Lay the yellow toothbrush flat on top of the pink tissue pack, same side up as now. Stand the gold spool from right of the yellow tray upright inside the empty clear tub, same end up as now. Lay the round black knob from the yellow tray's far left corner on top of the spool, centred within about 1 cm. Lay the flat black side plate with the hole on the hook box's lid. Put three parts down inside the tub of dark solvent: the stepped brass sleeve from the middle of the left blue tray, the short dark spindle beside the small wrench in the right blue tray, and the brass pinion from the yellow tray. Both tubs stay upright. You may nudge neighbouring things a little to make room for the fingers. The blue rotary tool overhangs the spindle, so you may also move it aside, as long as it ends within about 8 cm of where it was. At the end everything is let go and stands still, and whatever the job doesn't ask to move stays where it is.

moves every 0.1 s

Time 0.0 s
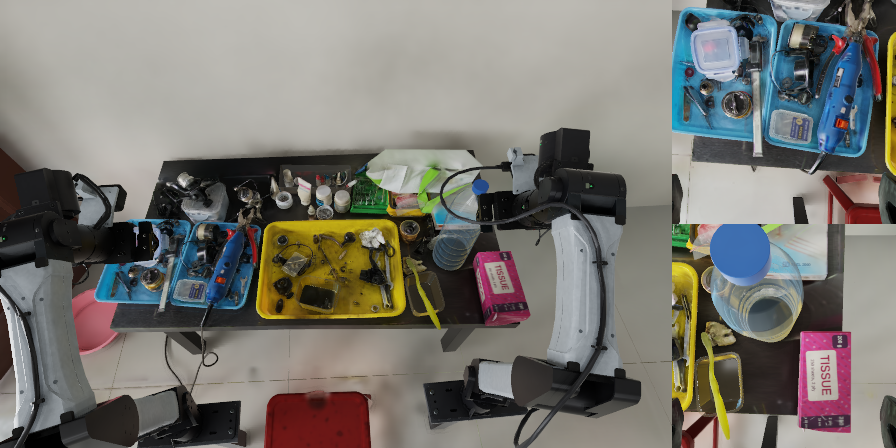C557 R577654353498588547600500504098 L399653341495587549600501508098

R496508497499499500495 L506510501498500500492
R492515495499498500495 L512519502497500500492
R487521492499497499490 L518527504496500501488
R484520490501496499493 L520527504497498501491
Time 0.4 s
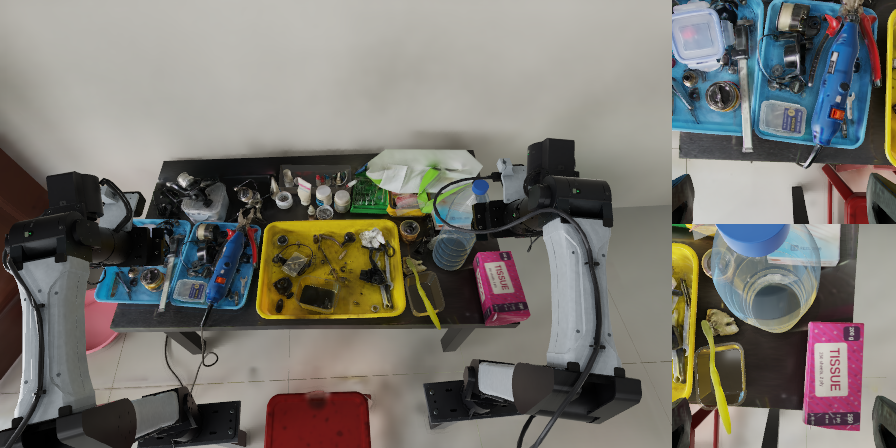C557 R575661351497590543600500507089 L404661342497591542600501504084

R484520488501496499490 L520526502497497501486
R485521488501497499493 L519526502497496501490
R485522489500497499490 L519527503497495501487
R485523489500497499493 L519528504497495501491
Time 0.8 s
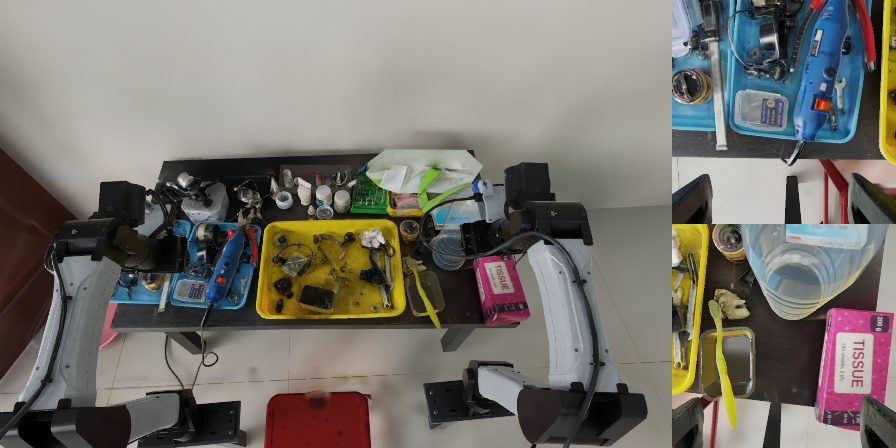C557 R569670347495591540599500513076 L412673342497593535600502503066

R485523490500497499490 L519528504497495501487
R485523490500497499492 L519530505497495500491
R486523490500497499489 L520532506496495500487
R486523491500498499493 L520534506495495500490
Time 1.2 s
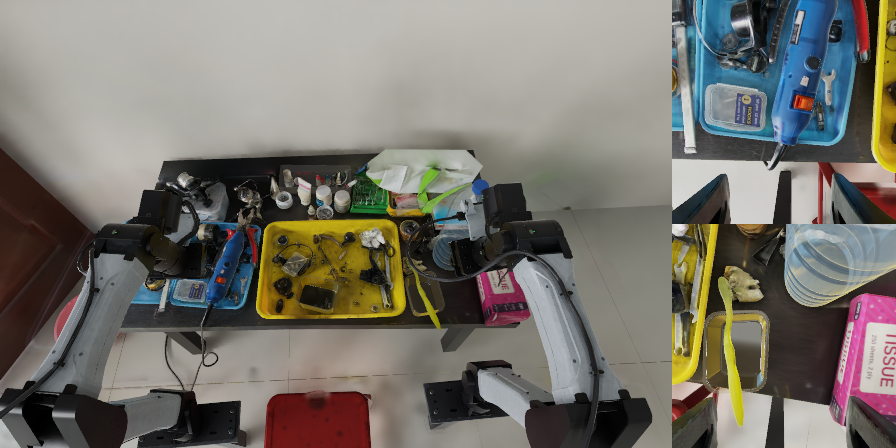C557 R565679344493592538598500517065 L419682343496595531600503503051

R486523491500498500490 L520534506495496501486
R486524491500498500493 L520533506495496501491
R486524490500498500490 L520534506495496501487
R485524491500497499493 L520534506495496500491
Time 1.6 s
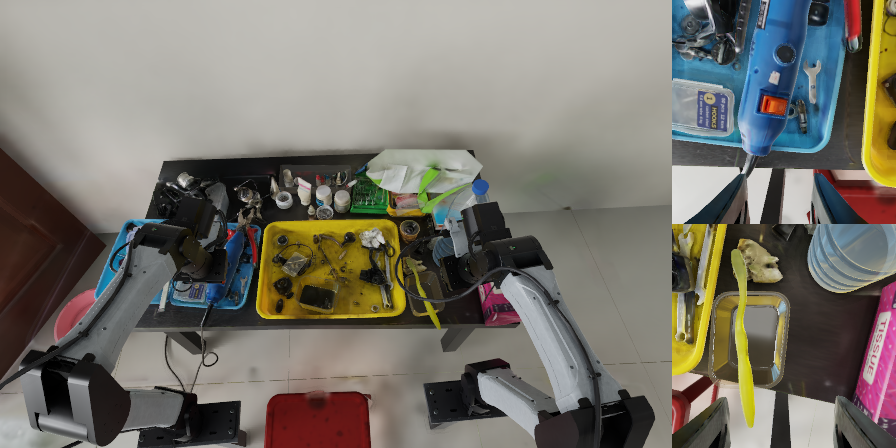C557 R559690339492594534597500523051 L427695345495597523600505502031

R485523492500498499490 L517536505496496500490
R486524492500498499493 L515537505496496500494
R487525493501499500491 L509539504497496501495
R488525495501499500494 L505540503498497501500
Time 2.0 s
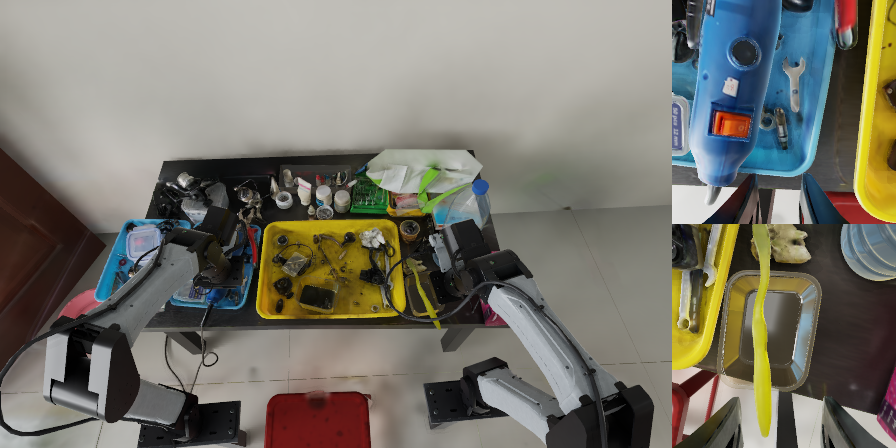C557 R554700336491595531596500527039 L431708346494598518600505504022

R493515497 L501527501499497501500
R494513499501500500495 L499523501
R494513502502500500495 L499521504
R494515501 L498523503
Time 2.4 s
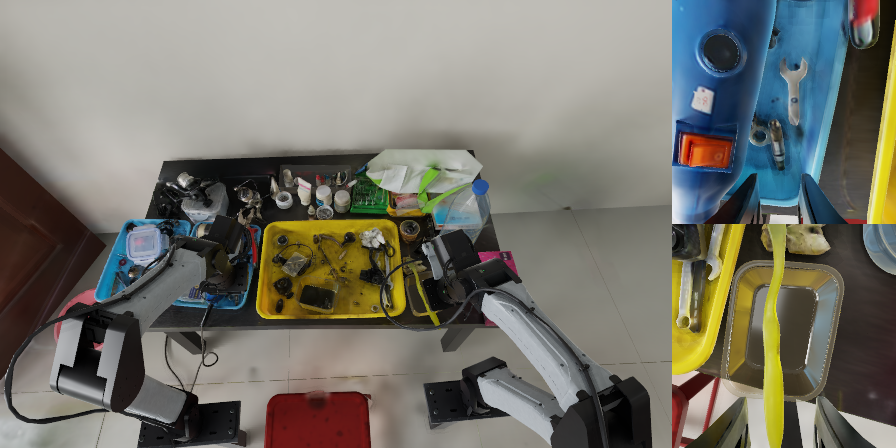C557 R551706335490595531596500528034 L431717346494598518600505504021

R496512501500500499500 L497518501
R497510502 L497514502
R497509504 L497512503
R498509504 L497512502
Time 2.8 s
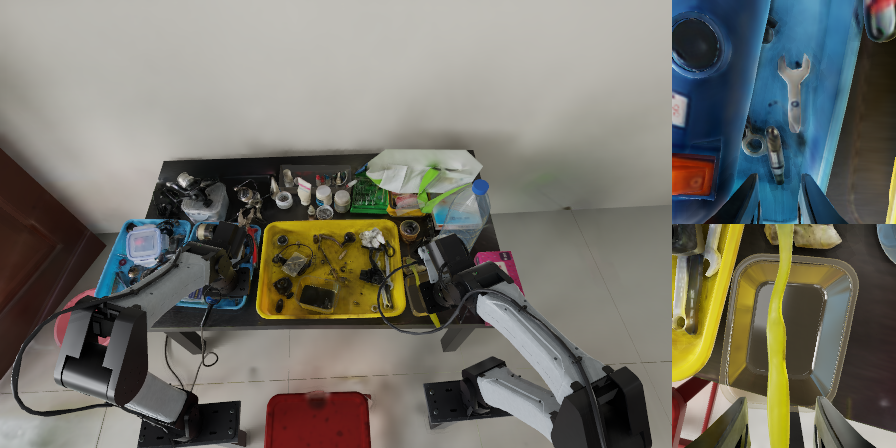C557 R551709335491595530596500529034 L431721346494598517600505504021

R498509504 L496511502
R498508504 L496510503
R498507503 L495510504
R498507503 L494510503
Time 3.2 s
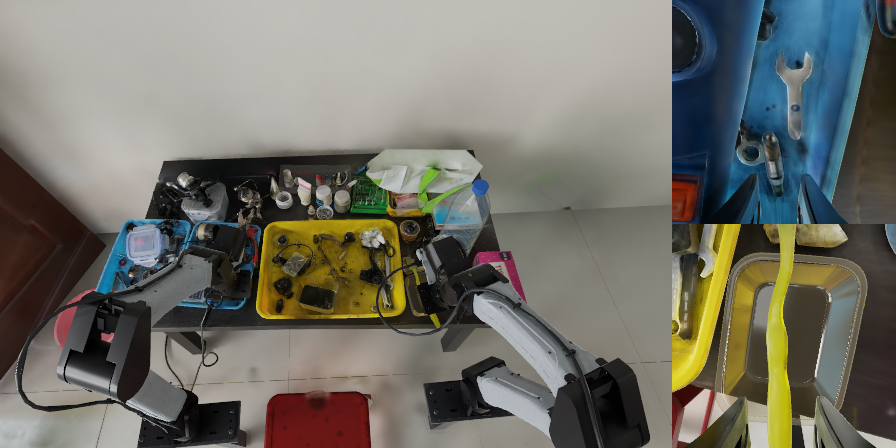C557 R550713336491595530596500529034 L431725346494598517600505504021

R498505503 L494508503
R498502502 L495505503
R499500502 L496503504
R499499503 L496502504
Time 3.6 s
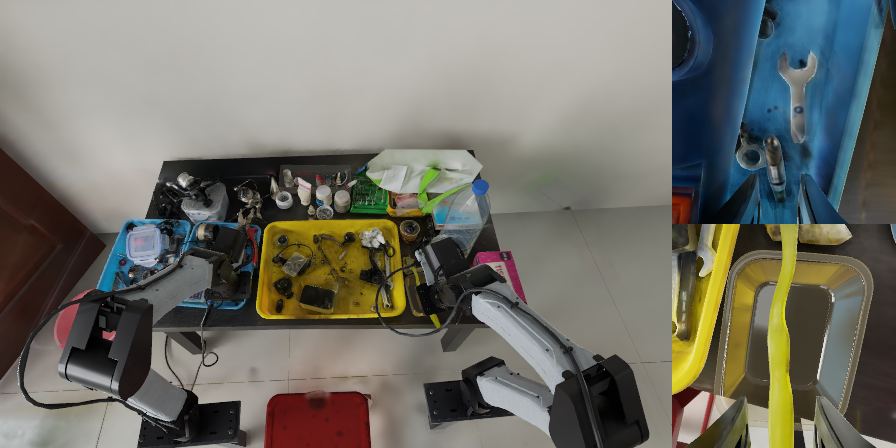C557 R550714336491595530596500529034 L431726346494598517600506504021

R499499503 L496502504
R499499503 L496502504
R499500502 L496502503
L496501502
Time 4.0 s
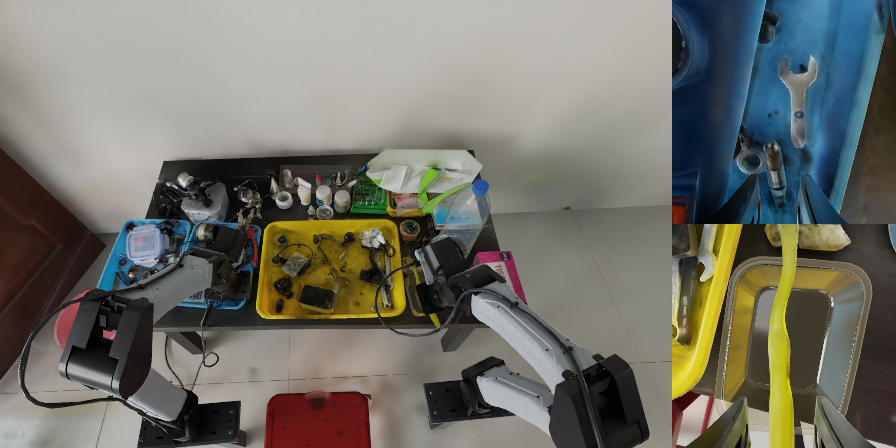C557 R550714337491595531596500528034 L431726346494598518600505505021

L497501501
L498501501
L498501500
hold
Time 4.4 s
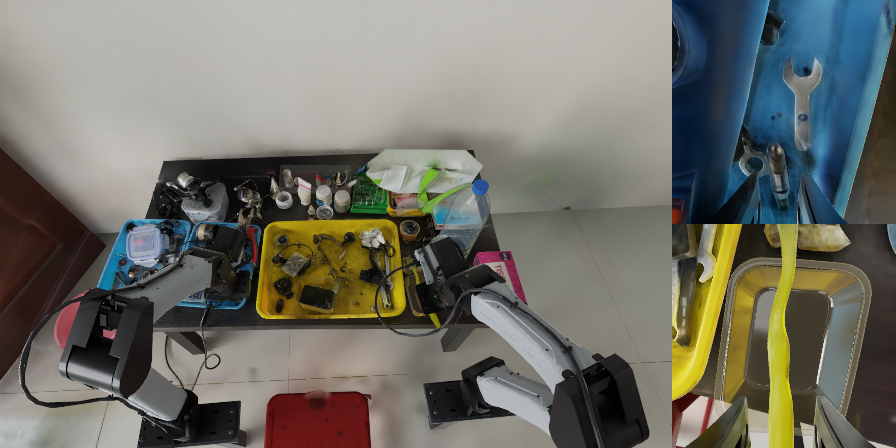C557 R550714337491595531596499528034 L430726346494598518600505505021

hold
hold
hold
R499506502 L497504502
R498512504 L495507503
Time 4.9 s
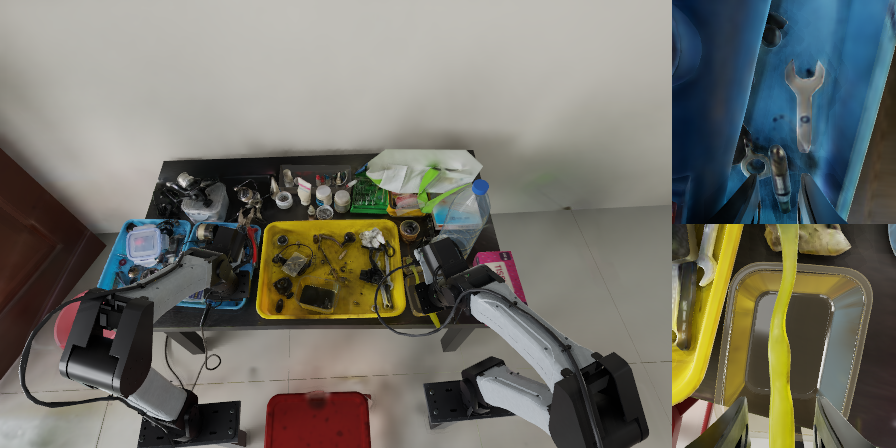C557 R549715338491594532596499528034 L430727347494598518600505506021

R498515504 L495509503
R499510501 L496507501
R499507501 L497507500
R499506502 L497506500
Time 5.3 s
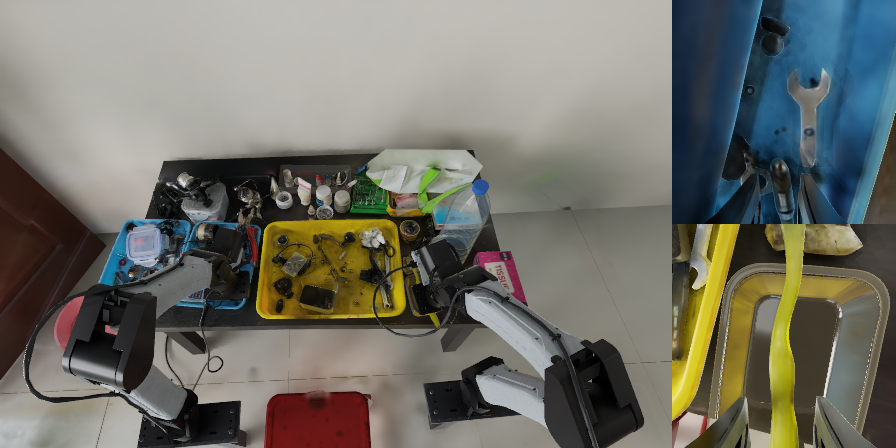C557 R549718339491594532596499528034 L430729348494598518600505505021

R500508503 L496507501
R500509502 L496507501
R500506501 L496506500
R501506501 L496506500
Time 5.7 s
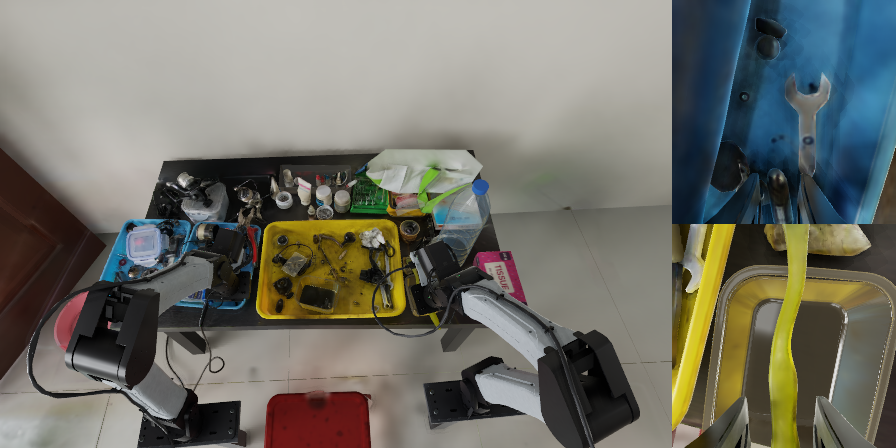C557 R548721339491595531596499528034 L430731348495598518600504504021

R500505502 L496506500
R501504501 L495505500
R501502500 L495504500
L495504500
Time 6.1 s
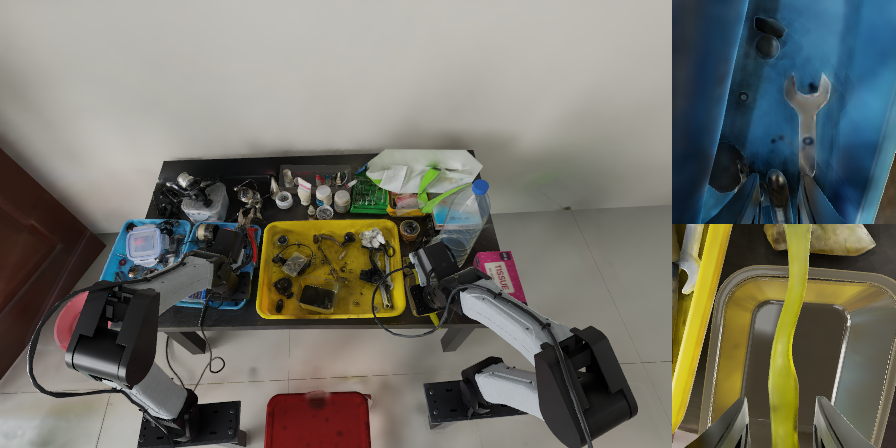C557 R548722340491595531596499528034 L430731348495598518600504504021

L495505500
L495504500
L495504500
L495504500
L495504500
R501500500500499500495 L495504500500499501495
R500500500500499501495 L495504500500499501495
R500500500500499501490 L496504500500499501491
R499500500500499501490 L498504500500499501492
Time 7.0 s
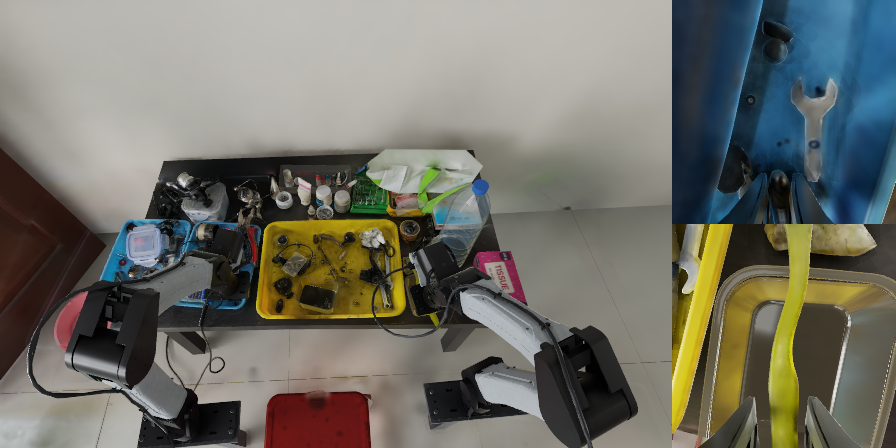C557 R548722340491595531596499529023 L429731349494598519600505505011

R499500500500499500490 L498505498499499501493
R500499500500500500490 L499504497498500500495
R500499500500500500491 L500504497498500500495
R499499500500500501493 L500504497498500500495
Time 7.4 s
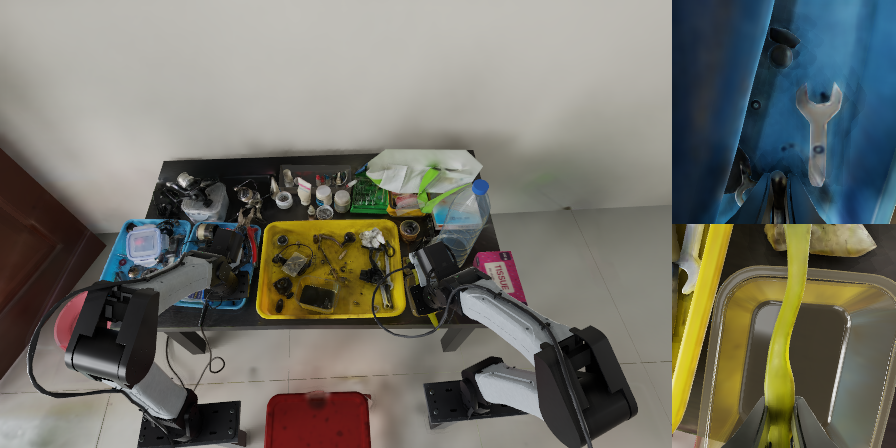C557 R548722340491595531596499529012 L429731349494598520600505505009

R500499500500500500494 L500504497498500500505
R500500500500500500495 L500504497
R500499500500500500495 L500504497
R500500500500500500505 L500504497
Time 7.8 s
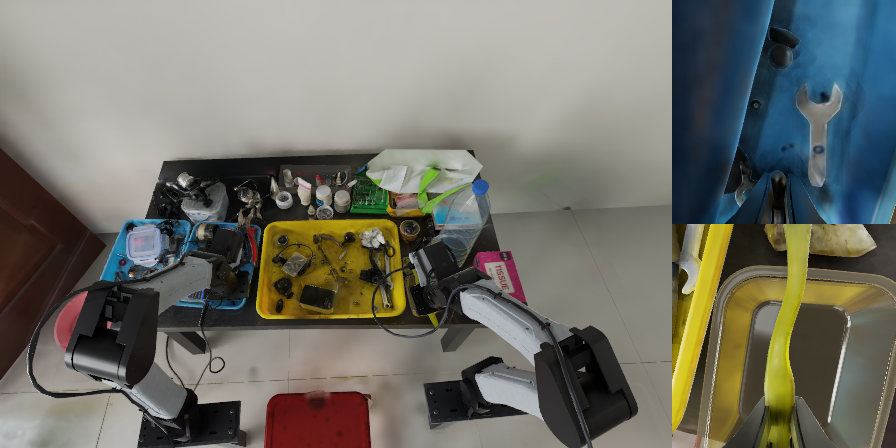C557 R548722340491595531596499529012 L429731349494598520600505505009

L500504497
L500504497
L500504497
L500504497
L500504497
L500504497
L500504497
R500493499 L501494501502500499500
R501486497 L502484505506500498500
R502473496 L503470501506500499500
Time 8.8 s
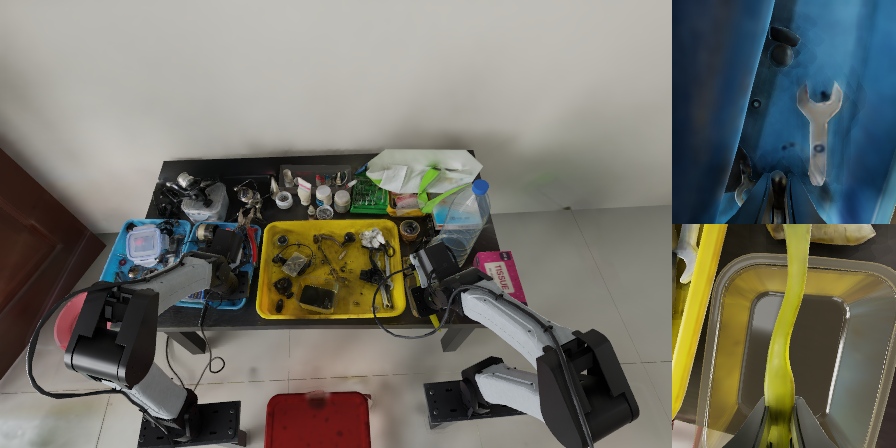C557 R549722337492596529596499529012 L428730348494598520600505506009

R501463499 L505457498505500499500
R502460505505501502500 L509446499506500498500
R504464506506501503500 L514441502507500497500
R505471503505501502500 L516445504507500496500
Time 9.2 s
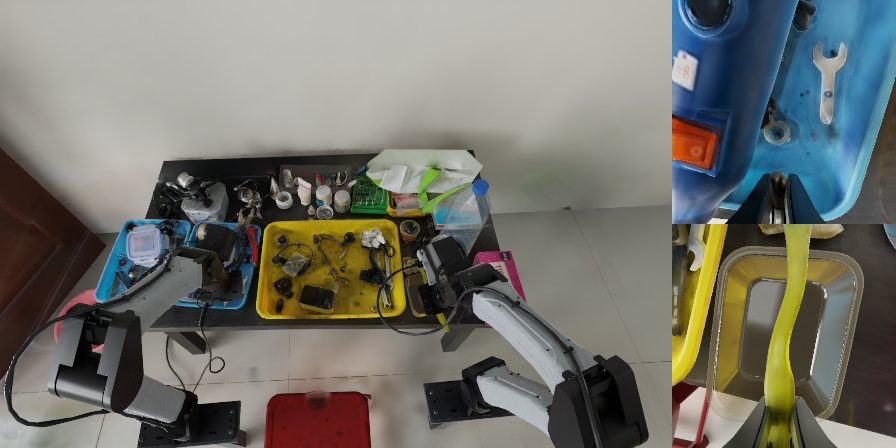C557 R552713335493595529596499528012 L427719344492598517600507506009

R510476500504501502500 L527447507508498496500
R515477500504502502500 L535450507507496495500
R520481499504502502500 L543459506506493495500
R522484499505501501500 L547466507506489494500
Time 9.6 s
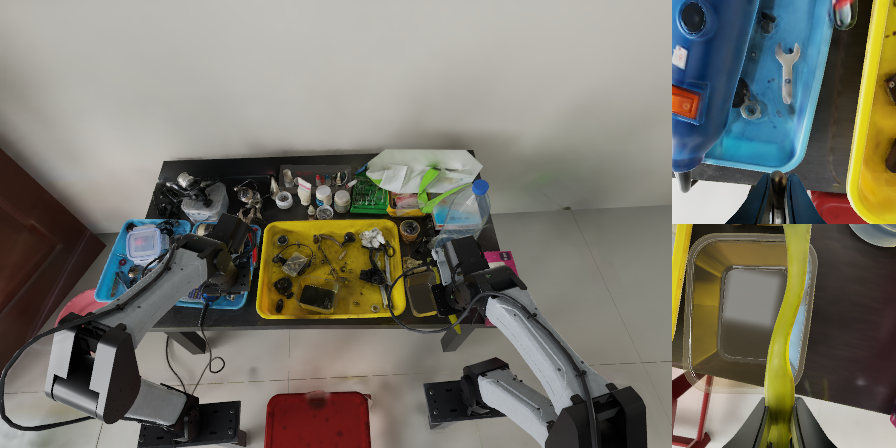C557 R558709333494595530597499523012 L435709344492598518599507508009

R522487497505501501500 L549477506504487495500
R523491495503500501500 L549485504502486495500
R523495493502500501500 L549487504501485495500
R523498493501499501500 L549486503501485495500
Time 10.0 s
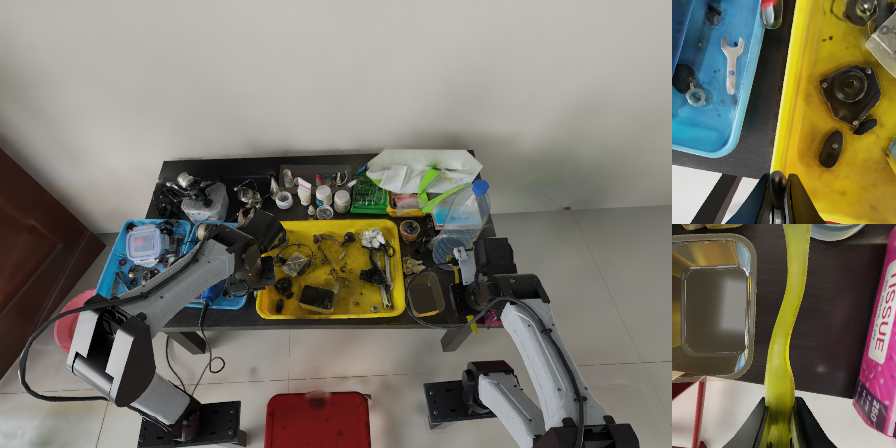C557 R568706333495594534599499516012 L449708344491598516598506519009

R523500493501499501500 L550486504502485494500
R523501493500498501500 L550487502502486494500
R522502494500498501500 L551487501501486494500
R521501496501498501500 L551487501500486494500
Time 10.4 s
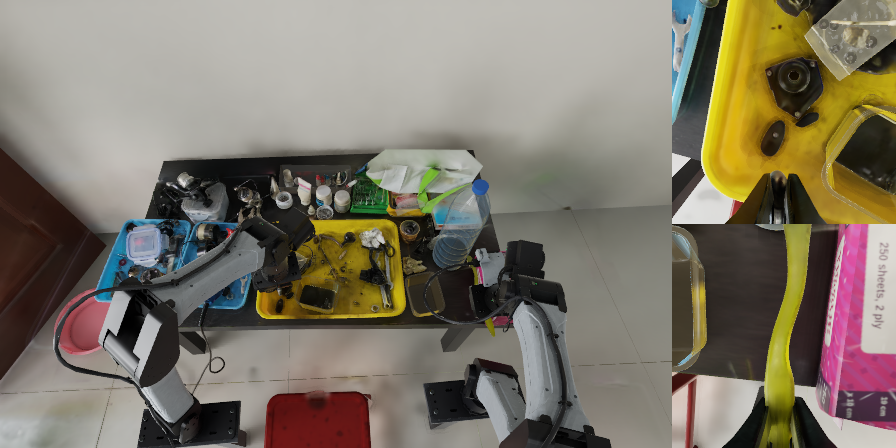C557 R578706331497593536599499511012 L462707345490599513595506530009

R521501499 L552488500500486494500
R522501502501498501500 L553489499500486493500
R522500507501498501500 L552495497500487493500
R523496512503498500500 L550501496499487493500
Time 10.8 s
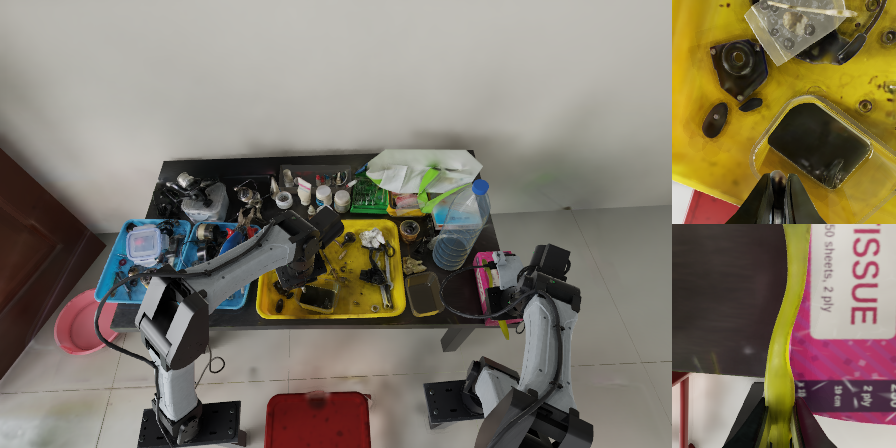C557 R586708330497594533600501508012 L475708346489599511591505542009

R524494517504499500500 L540512495498490494500
R525493520505500499500 L533520495499492494500
R521496522505499499500 L524523496499495494500
R515499520504499500500 L518522494499497495500
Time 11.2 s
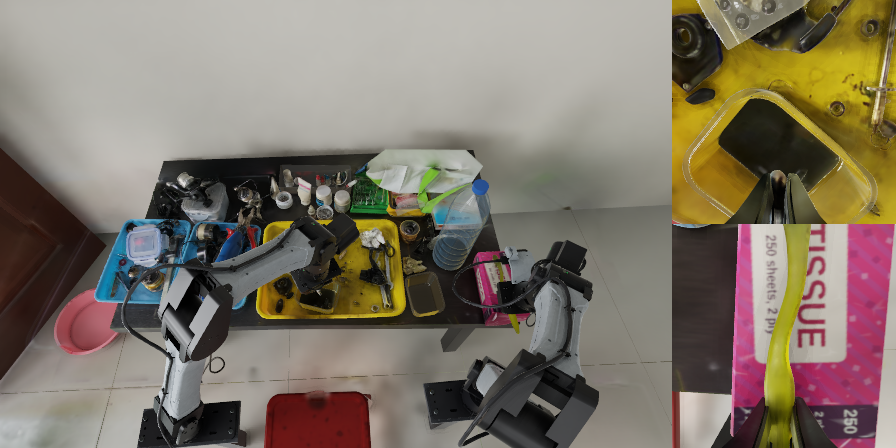C557 R593710334497594534600501507012 L481717347491599511587503549009

R511500519504499500500 L512522491498499497500
R507496515504500500500 L511513490498500498500
R505496514503500500500 L511510491498501498500
R504497513503500500500 L512508492499501497500
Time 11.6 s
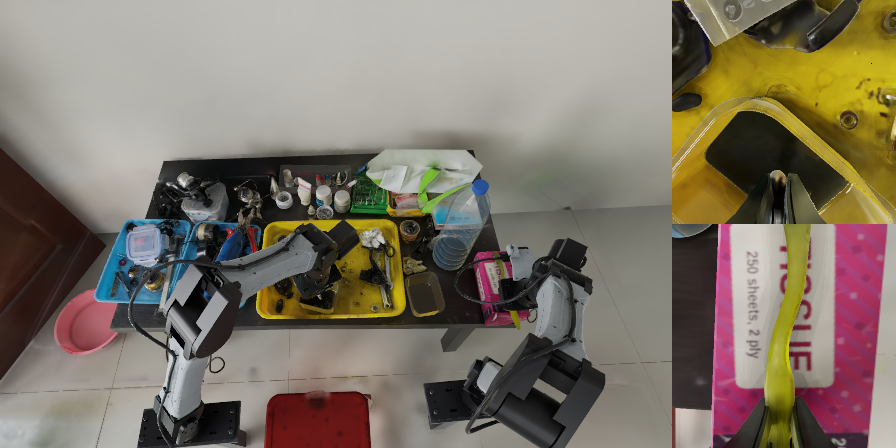C557 R595712337497594535600501507012 L481722347491599510587503550009

R503498514503500500500 L512509492499501497500
R503498513 L511509491498501498500
R502499511 L512507492498501498500
R501500511 L512507492499501497500
